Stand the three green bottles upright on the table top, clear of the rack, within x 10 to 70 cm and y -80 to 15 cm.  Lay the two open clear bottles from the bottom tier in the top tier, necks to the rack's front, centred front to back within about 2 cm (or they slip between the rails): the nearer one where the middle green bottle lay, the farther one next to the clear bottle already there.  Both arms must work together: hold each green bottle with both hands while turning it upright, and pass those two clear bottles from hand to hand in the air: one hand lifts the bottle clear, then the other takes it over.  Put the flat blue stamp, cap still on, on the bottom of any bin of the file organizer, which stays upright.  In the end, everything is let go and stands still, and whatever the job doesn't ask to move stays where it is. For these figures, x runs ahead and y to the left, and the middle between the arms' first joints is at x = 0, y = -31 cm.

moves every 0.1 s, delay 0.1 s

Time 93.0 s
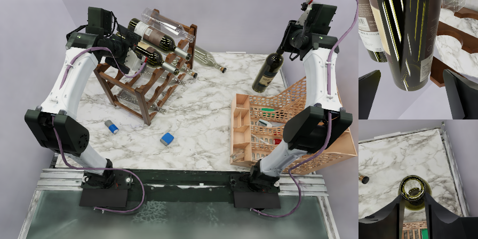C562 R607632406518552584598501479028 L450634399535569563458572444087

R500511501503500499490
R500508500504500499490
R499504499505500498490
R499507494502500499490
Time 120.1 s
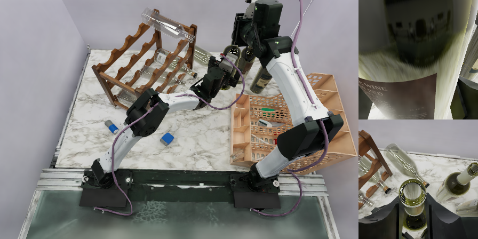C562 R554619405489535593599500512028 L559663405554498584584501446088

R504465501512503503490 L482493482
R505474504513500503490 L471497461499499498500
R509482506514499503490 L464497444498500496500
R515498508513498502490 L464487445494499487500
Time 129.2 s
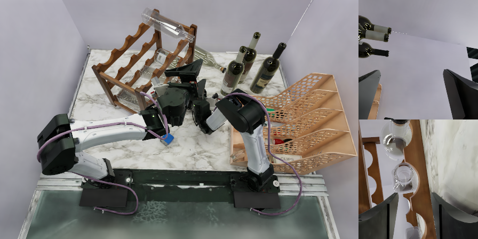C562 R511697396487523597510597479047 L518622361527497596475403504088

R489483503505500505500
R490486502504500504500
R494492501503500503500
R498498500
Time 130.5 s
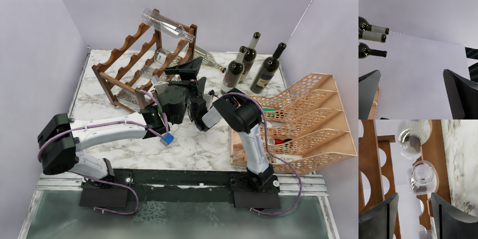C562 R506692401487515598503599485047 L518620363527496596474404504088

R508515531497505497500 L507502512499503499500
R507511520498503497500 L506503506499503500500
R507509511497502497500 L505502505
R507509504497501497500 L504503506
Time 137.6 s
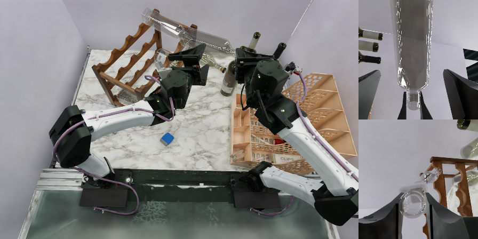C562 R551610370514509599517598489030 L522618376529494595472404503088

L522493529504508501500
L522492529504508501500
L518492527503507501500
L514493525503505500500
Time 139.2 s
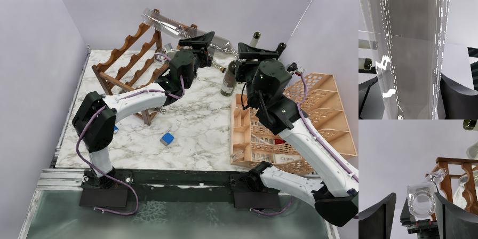C562 R551608370514506599513599492055 L529617392535492593474403501056

R499511502496500495500 L500493498
R498511501496500495500 L499494499
R499510502496500496500 L499493499
R497510489496500496500 L499494499
R496508476497500496500 L499494499
R487517460496497496491 L487496501499499502490
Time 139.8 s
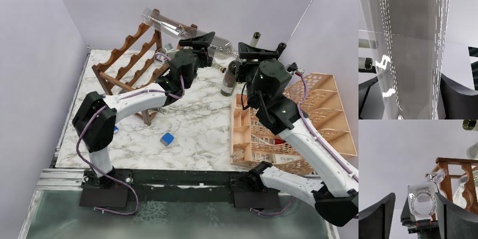C562 R551608369515506599513599492056 L530617392536492593474403502056

R481526449496494498491 L473498505497496505490
R471546462496491500493 L451503509493492513490
R467568482494491499500 L429501513490489516490
R461585500492490497500 L413494516490487517490
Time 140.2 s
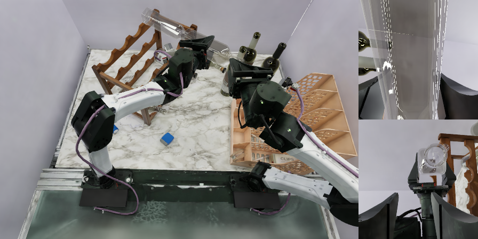C562 R542611355502505600510599495047 L527623394537502593486401508056

R453587505493487498500 L409489518491488517490
R448579502495484502500 L418493521492490516490
R445573499497481505500 L430500525491493516490
R445566498498480507500 L440499530492495515490
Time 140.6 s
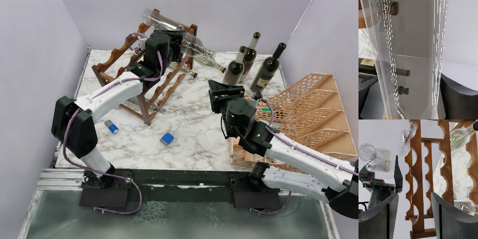C562 R529638357492513599515598488047 L502624403525518595504402518056

R445564497498480508500 L446495534493496513490
R444562496498480508500 L450496541494497512490
R444561494499479509500 L451503545493497512490
R445559494499479510500 L454513543493497512490
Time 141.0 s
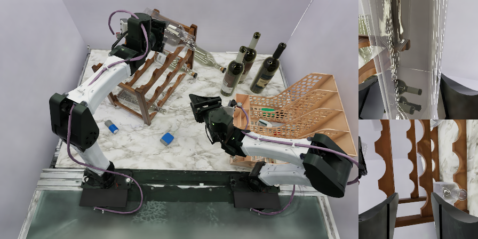C562 R516659358477518596515598486047 L487624413519528594515404525056

R446556493500479511500 L456517539493497512490
R448550493500480512500 L469519525496498509490
R450544492501480512500 L480518514498499505490
R456526494502483513500 L490508504
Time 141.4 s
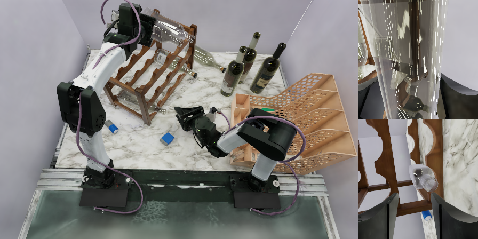C562 R499687358458523588515597482047 L473633428513540591528411535056

R462513495503486512500 L495498501503499500490
R476499494503491510500 L494496502504497499490
R486494495502494506500 L493495502504496499490
R493496494501496503500 L492495503504496499490
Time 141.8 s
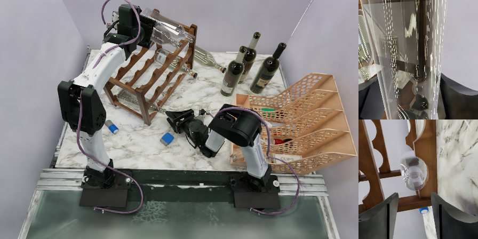C562 R490694359446517583508599485047 L474635427515541590530412536056

R496500495 L492493503504496499490
R497502495 L493491503504496499490
R498504496 L493489502505496498490
R498505496 L494488502504497498490
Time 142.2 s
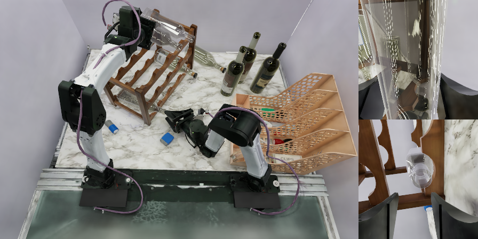C562 R489692358445514582505599487047 L474636428514541590530412536056

R499505497 L494490501503497499490
R499505498 L495489499502497499490
R500505499 L497489499502498499490
R501505500 L499489498
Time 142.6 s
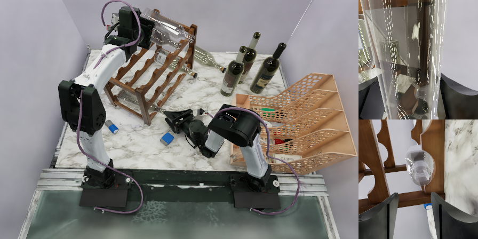C562 R488692358443514581505599487047 L472636429512540591529411535056

R501504500 L500490498
R501504500 L500490497
R501503500 L501491498
R501503500 L501494498
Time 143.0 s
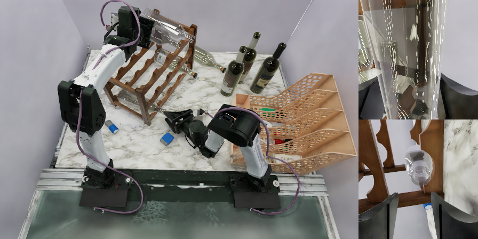C562 R488692358443514581505599486047 L472635428512539591528411534056

R501503500 L501498500
R501503500
R501502500
hold
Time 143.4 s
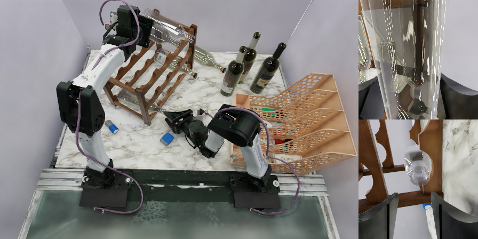C562 R488693358444515581506599486047 L472633428512538592528410534056

hold
hold
hold
hold
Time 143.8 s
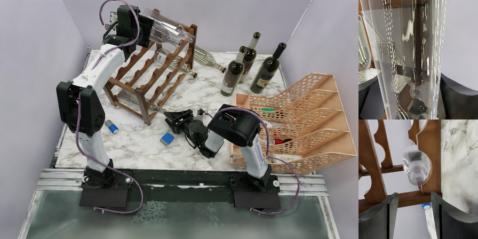C562 R488693357444516581506599486047 L472633428512538592528410533056

L501502500
L501504500
L501504500
L501504500
R495504506499499499500 L502506501501500500490
R489509512499498498500 L504508502502500499490
R484511520 L505514502
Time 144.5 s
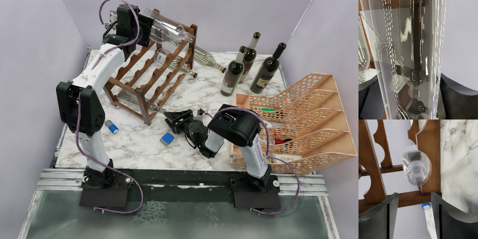C562 R488693357444516581507599485047 L472633428512537592528410533056

R481512525 L506521502
R487510530500501499500 L507528500
R489505531501502500500 L506530499
R494502522 L508529498499499500490
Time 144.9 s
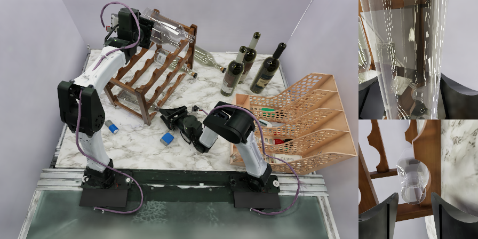C562 R482696364442516580507599485047 L472636429512537592527409532056

R498501513 L509527496498500500490
R501502507 L509520497
R501502506 L507516497
R501501506 L505513498
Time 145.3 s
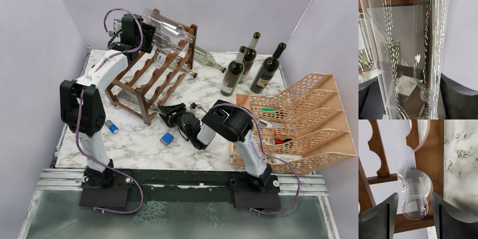C562 R481696367443516580506599485047 L473641428512538592528410534056

R501501506 L504513498
R501501505501501500460 L504513498500500501530
R501501504501501500460 L504513498500500501530
R500500501501500500467 L504512498499500501528
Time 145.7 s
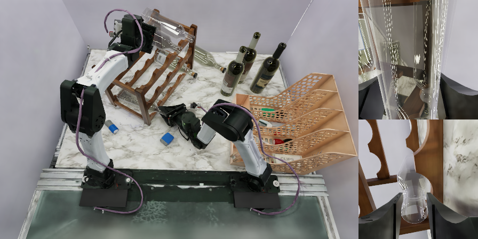C562 R481696368443516581506599485032 L474641429512536592527409532069

R500499501501500500472 L502513497497500501500
R500499501501500499472 L500516495495500502500
R500499501501500500472 L499516495494500502500
L499516495494500502500
